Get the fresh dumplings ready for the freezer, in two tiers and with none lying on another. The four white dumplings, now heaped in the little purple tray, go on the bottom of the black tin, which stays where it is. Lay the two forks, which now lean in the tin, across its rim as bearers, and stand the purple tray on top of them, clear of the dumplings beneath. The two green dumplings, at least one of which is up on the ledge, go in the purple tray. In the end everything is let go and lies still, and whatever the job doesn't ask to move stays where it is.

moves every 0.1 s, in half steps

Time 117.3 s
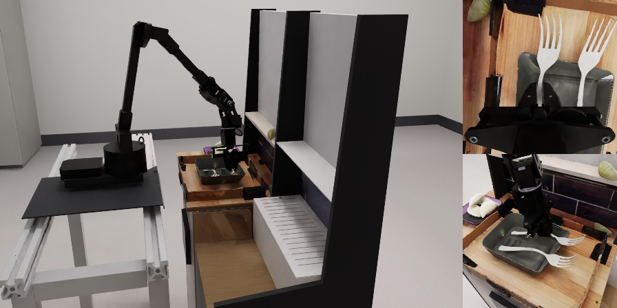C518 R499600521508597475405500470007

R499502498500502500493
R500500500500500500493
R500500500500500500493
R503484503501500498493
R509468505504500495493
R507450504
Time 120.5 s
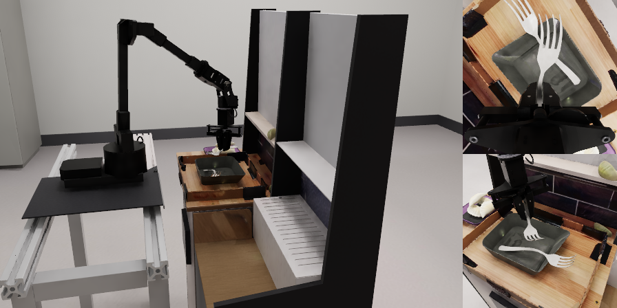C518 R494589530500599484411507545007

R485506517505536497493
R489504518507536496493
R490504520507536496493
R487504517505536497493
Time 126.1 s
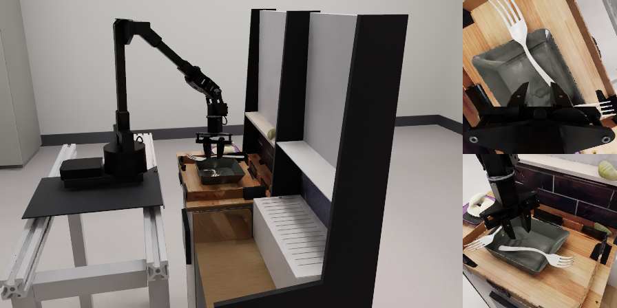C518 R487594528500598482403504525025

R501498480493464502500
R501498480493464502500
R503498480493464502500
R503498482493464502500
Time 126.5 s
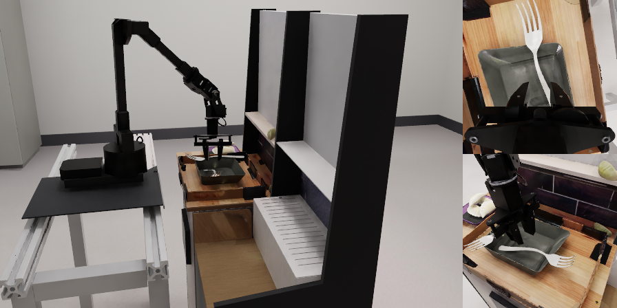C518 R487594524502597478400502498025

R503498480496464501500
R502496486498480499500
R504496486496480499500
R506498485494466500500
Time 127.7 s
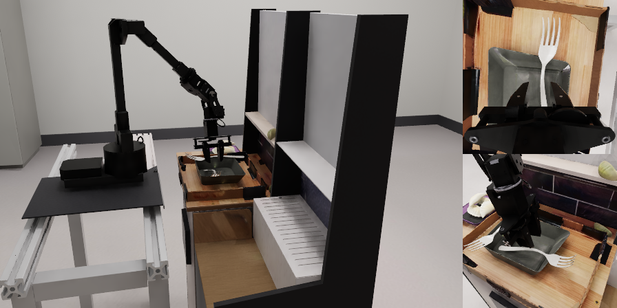C518 R488594521508597475404500472025

hold
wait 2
R497518495497502503500
R492534490496504505500
R497536489499502502500
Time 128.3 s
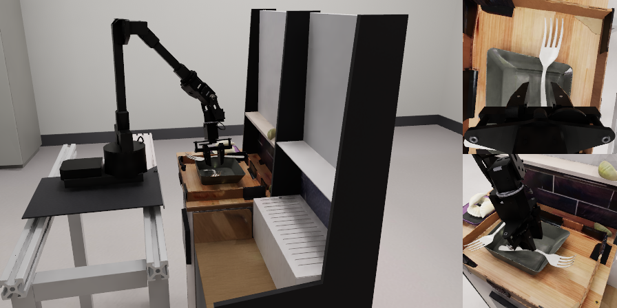C518 R488597520508596475405500470025

R500536492
R501520496
R499510498
R499504498
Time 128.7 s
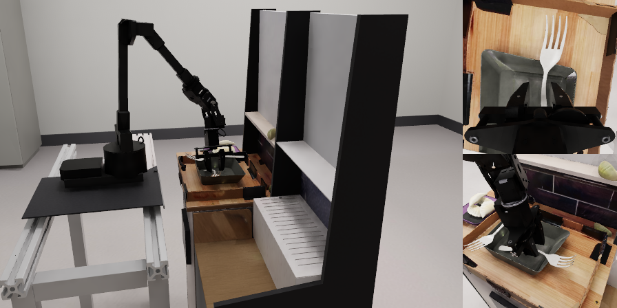C518 R489600519508596475405500470025

R499504498
R498504499500502500474
R498504499500502500474
R498502499499500502487
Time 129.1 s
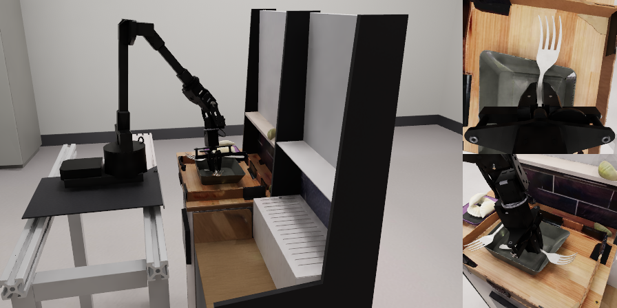C518 R489600519508596475404500470007

R500500500500500500493
R500500500500500500494
R498502499500500500494
R505486495501500498494
R513472491503500497494
R515456481
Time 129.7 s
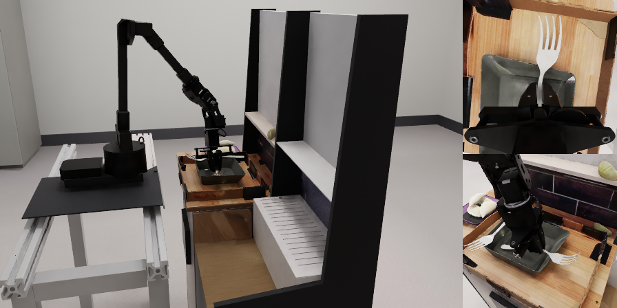C518 R489600518508596475405500470007

R514444473
R509448484
R504460493501504498494
R502476501
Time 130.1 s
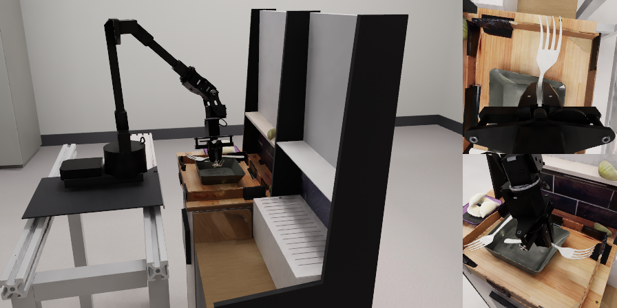C518 R489591513507596474404499471007

R504486501
R503492503
R503492503
R503492503
R503492503
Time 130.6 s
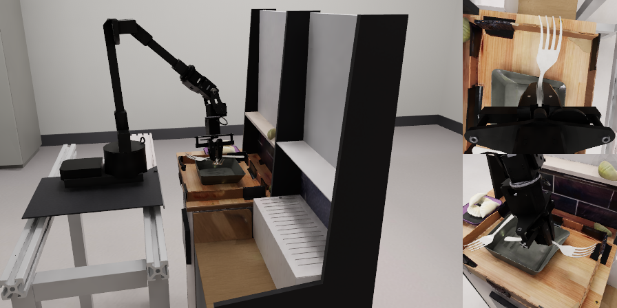C518 R490591513507596474404500472007

R501496502
hold
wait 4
R501502498502516499494
R501504496505532497494
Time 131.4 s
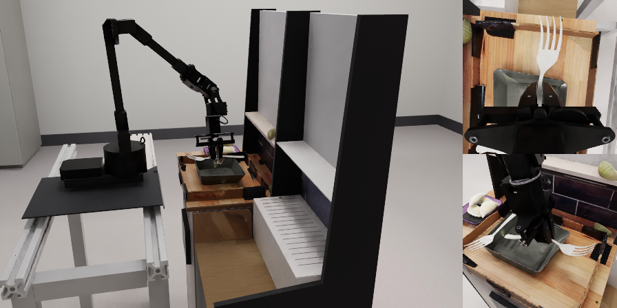C518 R490590513507597475403501477007

R500504494505540497494
R500506494504538499494
R499506496504538499494
R499506496504538499494
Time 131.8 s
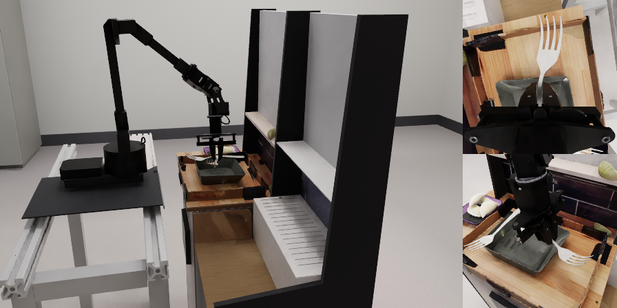C518 R490590513504597478400505504007

R499506496504538499494
R500506494505538497494
R497508495505538497494
R499508496504538499494
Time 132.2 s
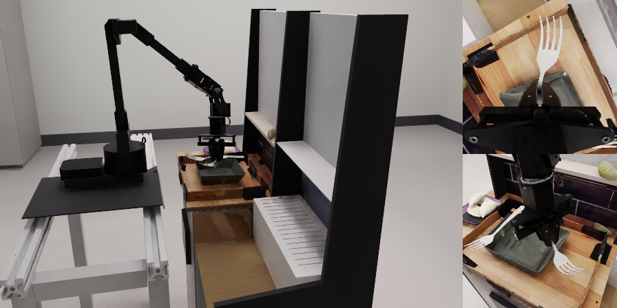C518 R490590512501598481405507531007

R501508498505538497494
R501508498505540497494
R502508499507538498494
R503508497507536496494
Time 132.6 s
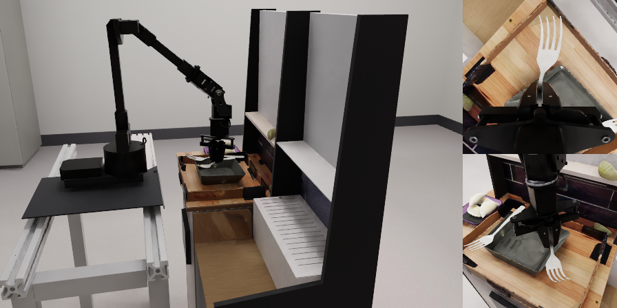C518 R490591512498599486417507556007

R503508497505538495494
R501508498505538497494
R498510499505538497494
R497512497504538499494
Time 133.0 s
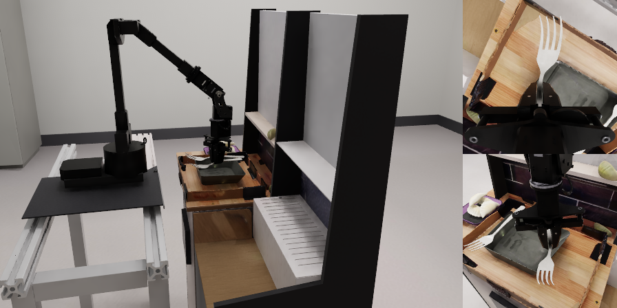C518 R490592512498599490436506576007

R495512496506538500494
R494512498506538500494
R496512499505538497494
R496510499505540497494
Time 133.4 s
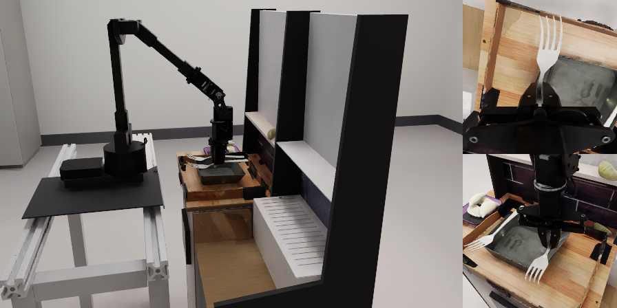C518 R490592512499600495459504591007

R494512498504538499494
R492512498504538501494
R494516498504526501494
R496520499502512501494
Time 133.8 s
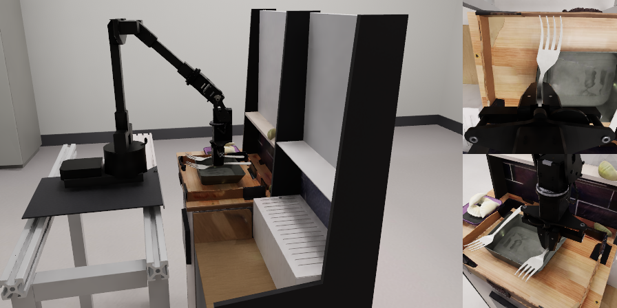C518 R490593512500600498478502597007

R496524499502508501494
R496524499502506501494
R494522498500508500494
R496520499499506502494
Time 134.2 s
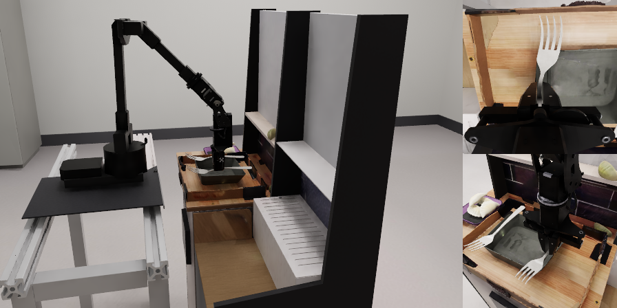C518 R491597512501600500482501598007

R494514498
R496510499
R496506499
R496506499
R496506499
R496506499
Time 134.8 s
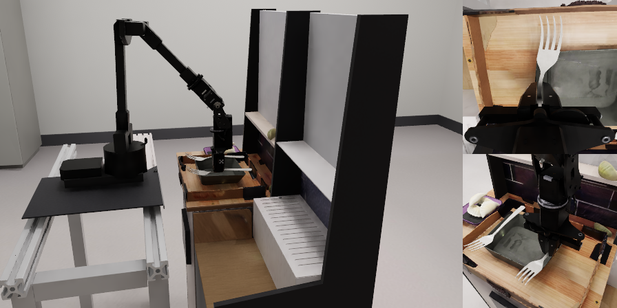C518 R490598512500600500483500598007

R496506499
R498504499
hold
hold
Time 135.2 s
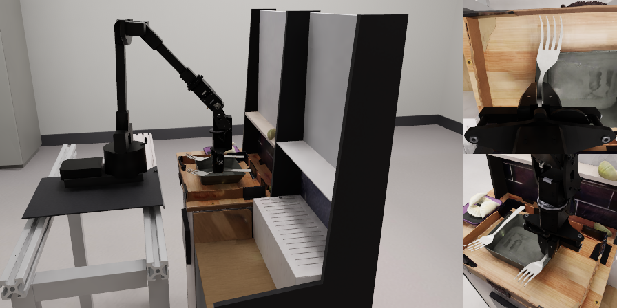C518 R490598512500600500483500599007

R500502500500502500514
R500502500500500500513
R498500499500500500510
hold
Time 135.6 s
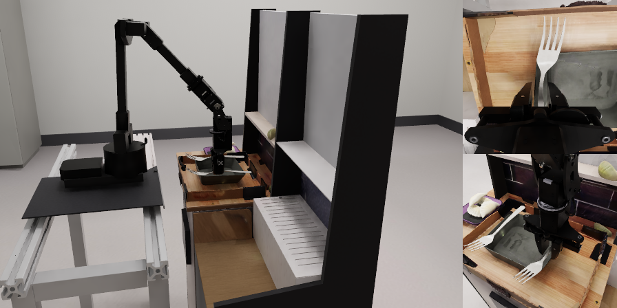C518 R490598512500600500484500599018

hold
hold
R505474514499498496500
R510448525500498494500
R509460550493494494519
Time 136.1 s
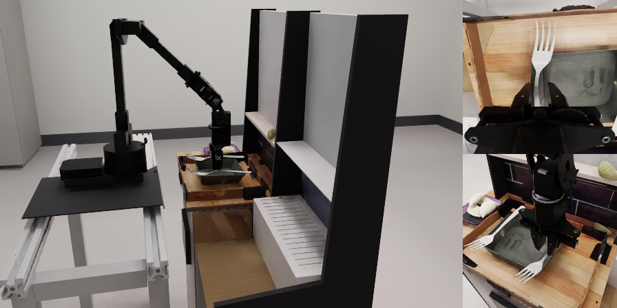C518 R490595515501600499486501599022

R506486568489492495519
R502498575488488499511
R505496574488490499500
R504498576488490499500
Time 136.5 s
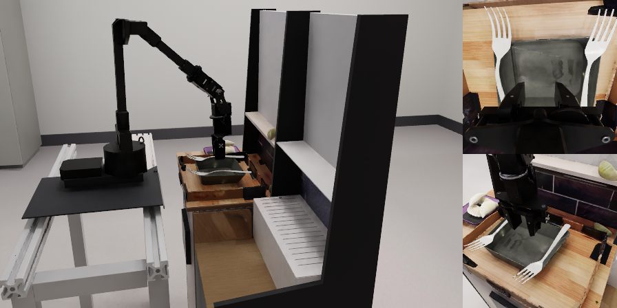C518 R491593529504600492484508598037

R504498576488490497500
R504498576486490496500
R504498578486490496500
R504498578488490497500
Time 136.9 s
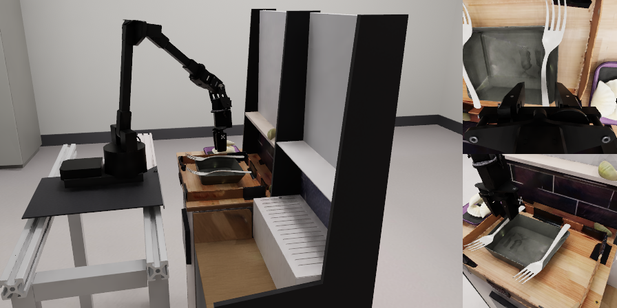C518 R491593544506599484480517596037

R504498547492494498500
R504500547492494498500
R504498561488494497500
R504498578486492496500
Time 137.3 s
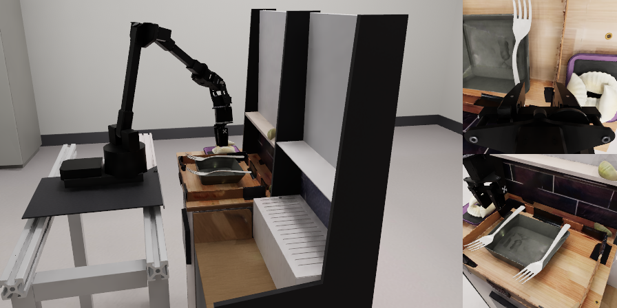C518 R492593555508597478478523595037

R499498549492494498500
R501500548493494496500
R503498559489494495500
R503498567490492497500
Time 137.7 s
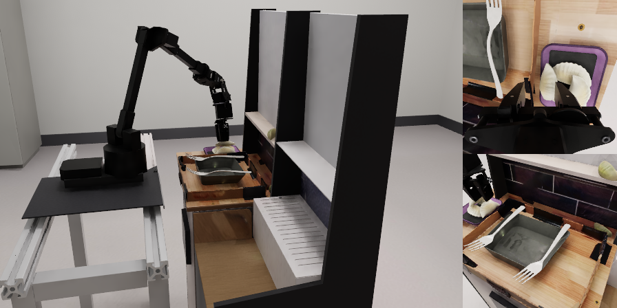C518 R492593566511596473475529592037

R498498551492494498500
R502500540490498497500
R501500534490498499500
R500500531492496498500
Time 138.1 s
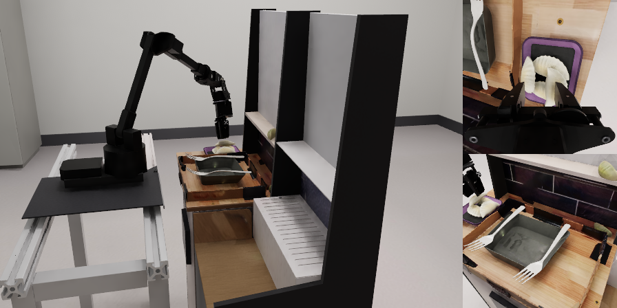C518 R492594573511594468474534590037

R499498527492496498500
R498498522492498498500
R499498520494498498500
R500498516
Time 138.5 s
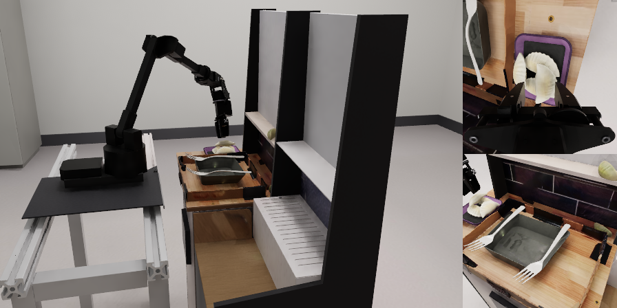C518 R492594577512593464473538589037

R499498518494498498500
R497498518492498498500
R498500514
R498498508
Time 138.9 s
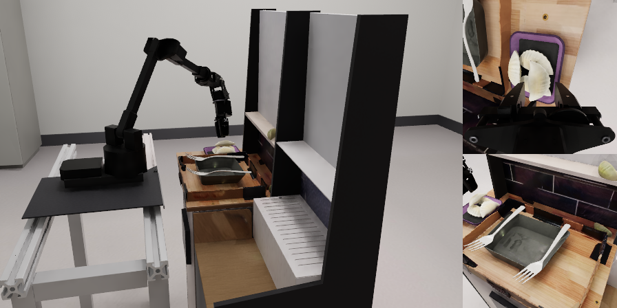C518 R492594579512592462473540587037

R499496502
R499496502
R499496502
R499494502
hold
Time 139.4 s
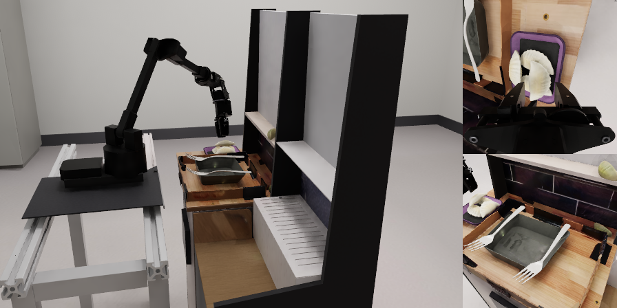C518 R492594579513591461473541587037

hold
hold
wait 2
R505512491
R507526481499502502500
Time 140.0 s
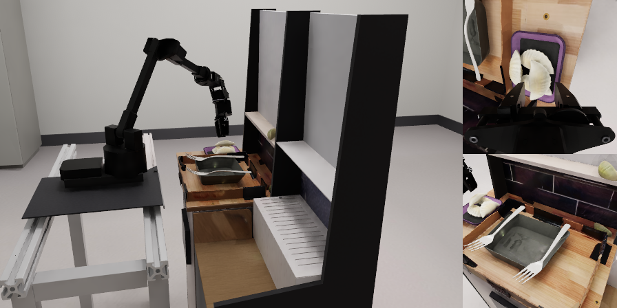C518 R492594579513591461472541587037

R508532477
R505534481
R507530483
R508526488
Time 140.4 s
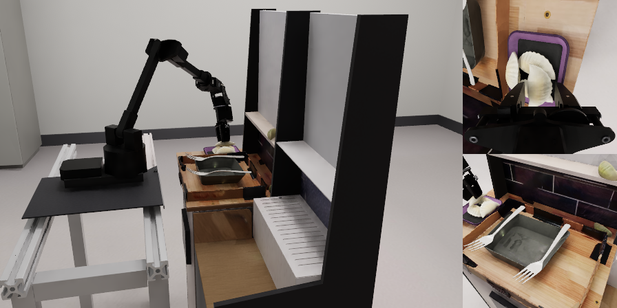C518 R493598577513591461472541587037

R505518491
R502510492
R502506494
R504506495
R504506495
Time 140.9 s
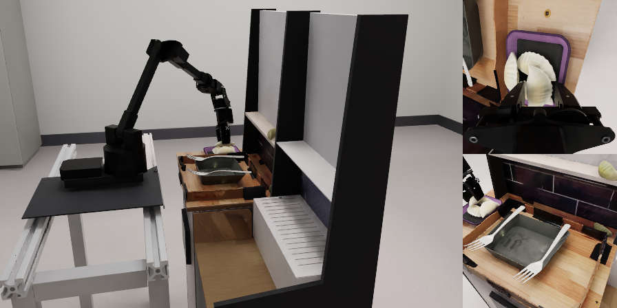C518 R493600577513591461472541587037

R504506495
R501504496502500499472
R501504498500500500472
R501500498500500500478
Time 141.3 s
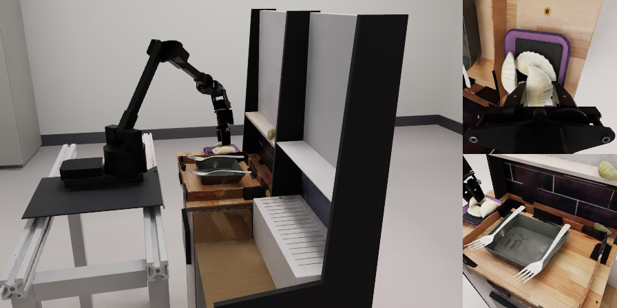C518 R494601576513591461472541587031

R500498500500500500478
R500500500500500500478
R497484510502498499490
R494470521504496499490
R494460521
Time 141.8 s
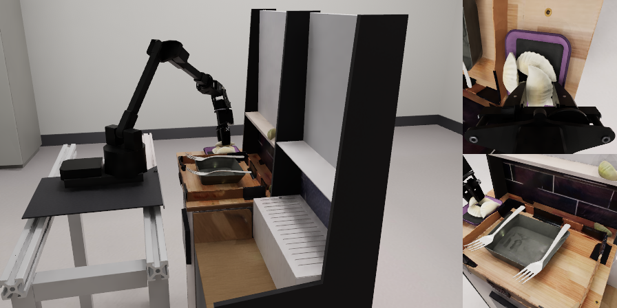C518 R494600576513591461473541587031

R491454516504500501490
R492456512
R494466507501498502490
R494480507
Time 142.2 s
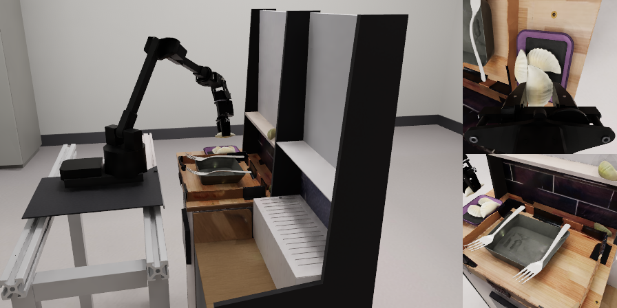C518 R494593577513591460474542587031

R496488507
R496492507
R496492507
R496492507
R494492507
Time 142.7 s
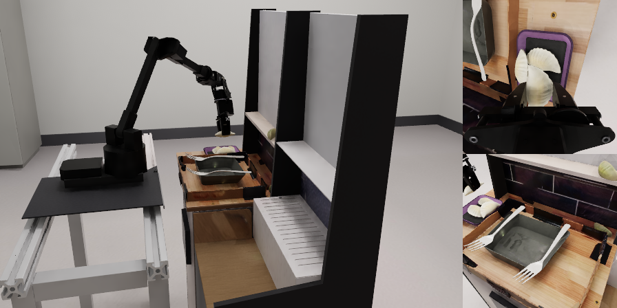C518 R493593577512591461474541587031

R496494505
R497498503
hold
hold
R503500482503516497490
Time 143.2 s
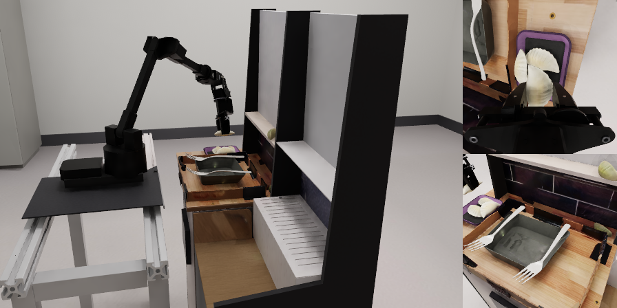C518 R493592578512591462474540588031

R504502462506534493490
R507500452508542492490
R507504450510542494490
R507504452510542494490
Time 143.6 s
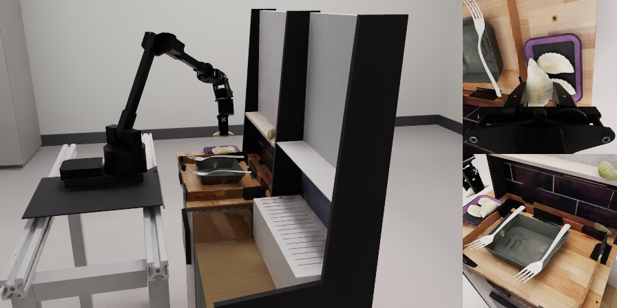C518 R493591570507593464499536593031

R504502454510542494490
R504502454510542494490
R504502454510540494490
R502502455510540494490
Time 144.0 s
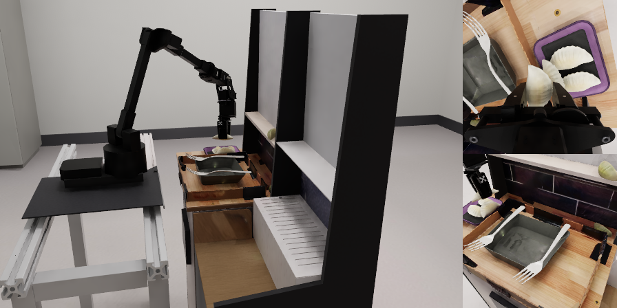C518 R493591563502595469522529593031

R502502455508540494490
R504504455508540494490
R503504457510542494490
R502502455510542494490
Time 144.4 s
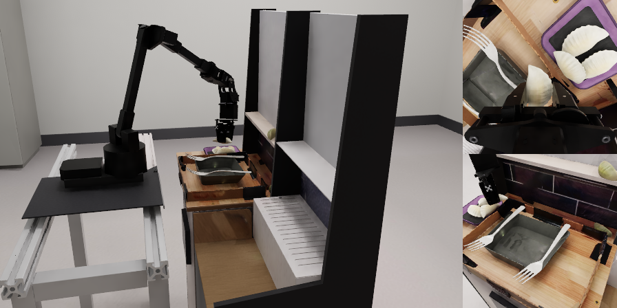C518 R494591554498597477551521583031

R502502455510540494490
R502502455510540494490
R504502455510542494490
R504502455510542494490
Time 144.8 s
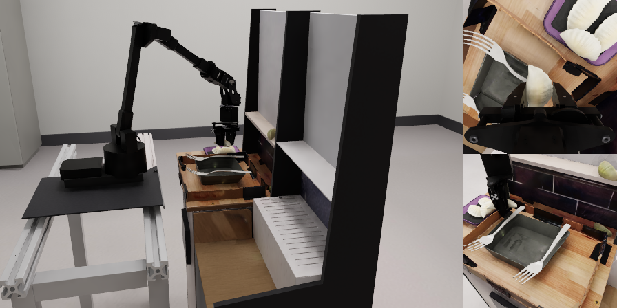C518 R495591547496599485573513568031

R502504455508540494490
R502504455508542494490
R499504456510542494490
R499508456509542496490
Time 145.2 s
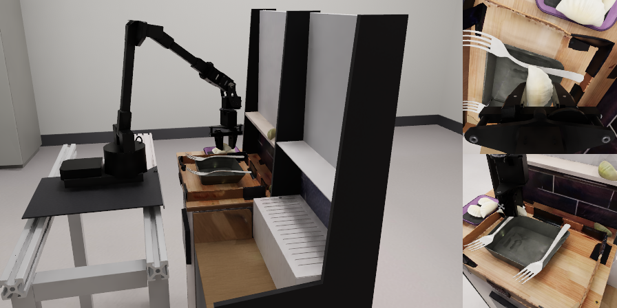C518 R495591539497600493589506546031

R498514456509542496490
R496536468507536498490
R495548480504528501490
R493544488501520502490
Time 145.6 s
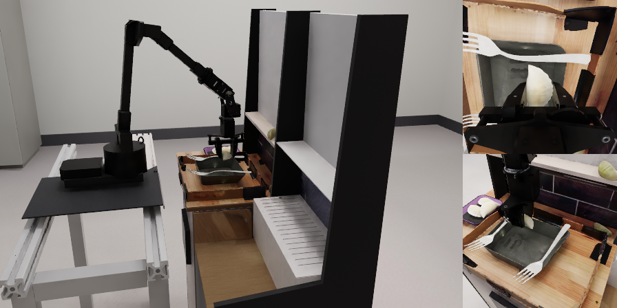C518 R495596534499600499596501527031

R493538496499512502490
R496532505500506500490
R495528509
R494526507500502500490
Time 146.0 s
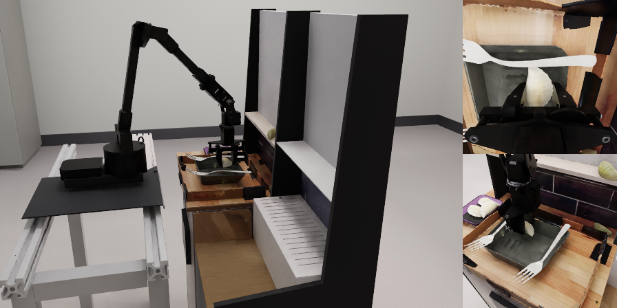C518 R496601535500600499597500523031

R494522509
R494522507
R496520507
R495520505500502500490
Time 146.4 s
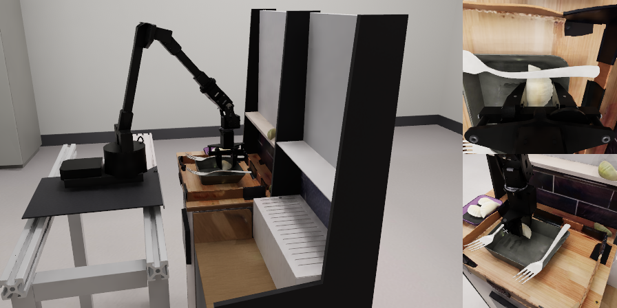C518 R496604537501600499597500523031

R495518505
R498514501
R496512501
R498510501
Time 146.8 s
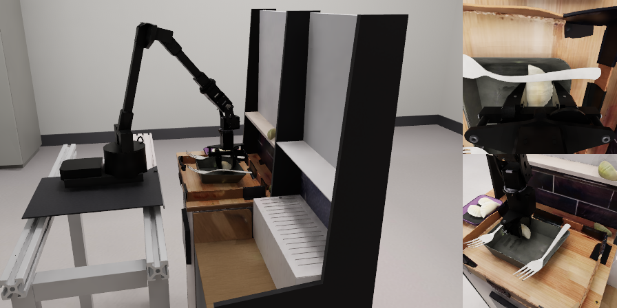C518 R495604537501600500597499523031

R496510501
R498510501
R498510499
R498508499
R498504499
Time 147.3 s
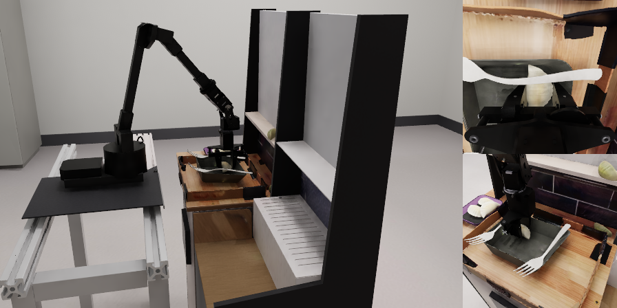C518 R495605537501600500597499523031

R498504499
R496500499
R496494499
R496494499
R494494498
R492494498
R494494498
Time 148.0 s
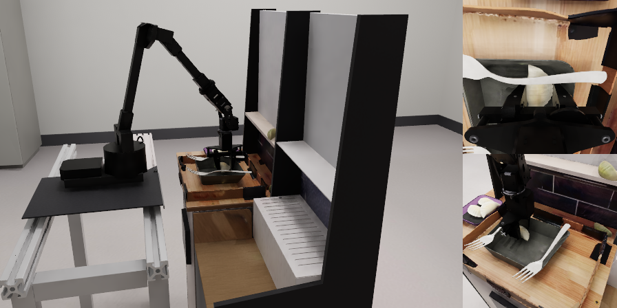C518 R494605537500600499597500523031

R497498497
R499504498
R499504498
R500502500
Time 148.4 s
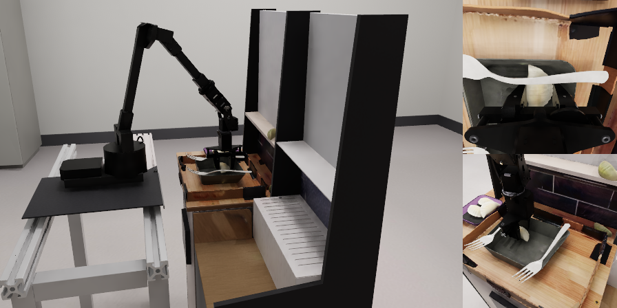C518 R494605537501600500597499523031

hold
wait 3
R502500494
R503498490
R506496493501500498514
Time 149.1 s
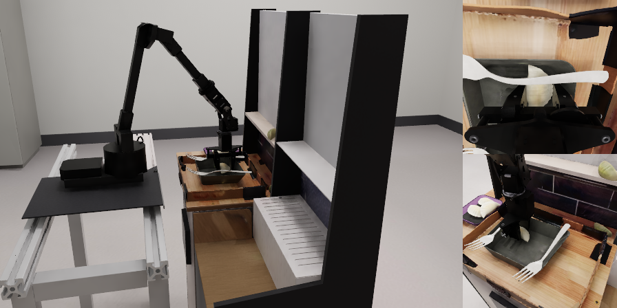C518 R494606537501600500597499523032

R507494498503500497505
R507464498
R511434499501500496500
R508434502502484494500
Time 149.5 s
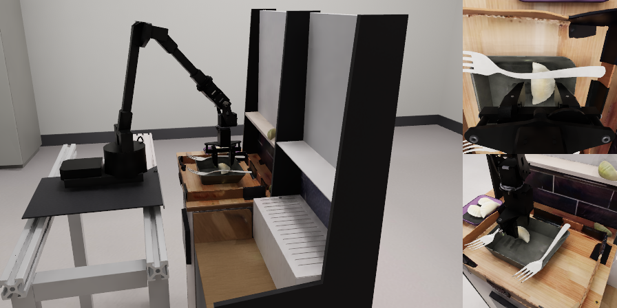C518 R494601537501600501597499524036

R505448504504468495500
R499464510503462497500
R502468521505462495500
R502478523505462497500
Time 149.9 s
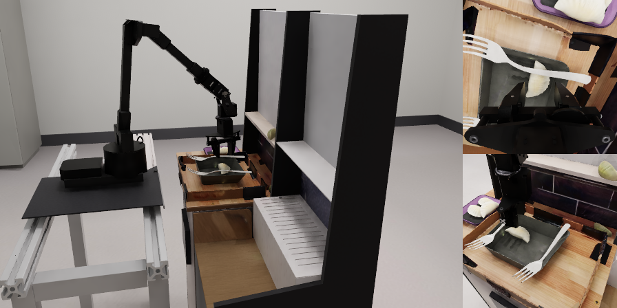C518 R494596538502600503590497544036

R503484526505460497500
R505488526505460495500
R507492529505462495500
R506492531506462493500
